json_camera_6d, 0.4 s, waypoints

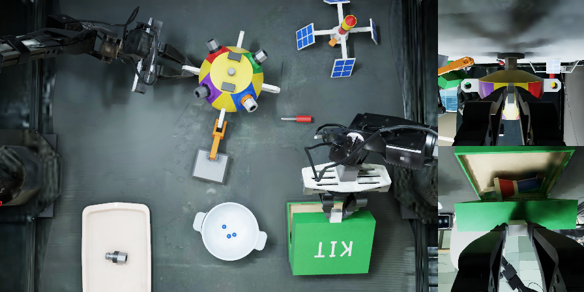R 227 130 780, 3 69 73, 100 -3 -1, 22. L -64 -163 860, 93 24 26, 23 -97 7, 8. Camera 907, -1 -8 -100
{"right": {"position": [0.227, 0.130, 0.780], "rotation": [-0.015, -0.728, 0.686, 0.999, -0.032, -0.012], "gripper": 0.022}, "left": {"position": [-0.064, -0.163, 0.860], "rotation": [-0.272, 0.003, 0.962, 0.235, -0.970, 0.070], "gripper": 0.008}}

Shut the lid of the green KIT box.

{"right": {"position": [0.229, 0.109, 0.838], "rotation": [-0.006, -0.722, 0.692, 1.000, -0.024, -0.017], "gripper": 0.020}, "left": {"position": [-0.064, -0.163, 0.860], "rotation": [-0.272, 0.003, 0.962, 0.237, -0.969, 0.070], "gripper": 0.000}}
